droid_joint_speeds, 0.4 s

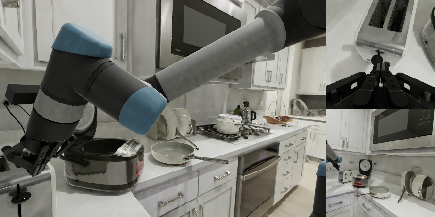R joints -130 -69 98 -151 -102 17, 396 592 230, 50 26 -83, 48 -88 1, 1. Camera -21 568 393, 80 -59 -9, -59 -81 3

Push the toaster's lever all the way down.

[0.01, 0.01, 0.00, -0.02, -0.01, -0.01, 1.00]
